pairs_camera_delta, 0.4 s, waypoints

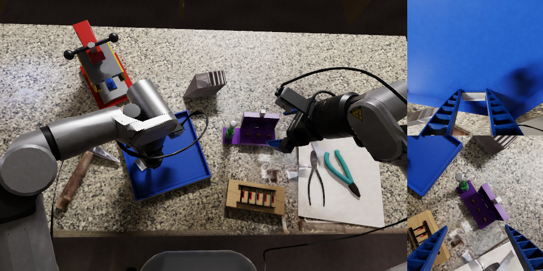R 204 -19 756, -41 8 91, 55 -78 31, 97. L -179 75 842, -24 47 85, 64 73 -23, 39. Camera 848, 6 -34 -94

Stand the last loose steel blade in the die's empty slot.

R: position x=+0 y=+0 z=+0 grip=+1 | L: position x=+2 y=-7 z=-20 rotation rx=+0.2 ry=+0.1 rz=-0.1 grip=-5
